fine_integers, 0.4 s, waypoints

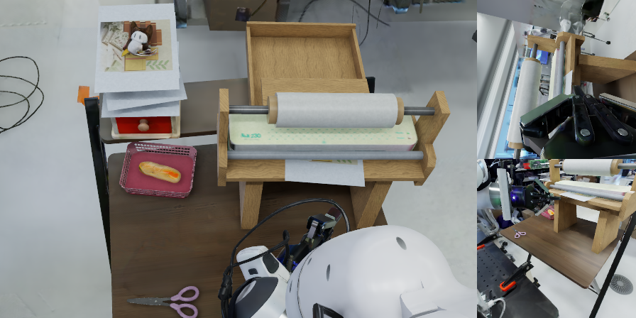R 559 -47 246, 79 -60 -11, -21 -10 -97, 0. Camera 136 190 1093, 54 -7 -84, -4 -100 6
55903,-4727,24602,-10978,17328,-17200,17

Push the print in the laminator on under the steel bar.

57103,-4927,23004,-11771,14986,-17431,1
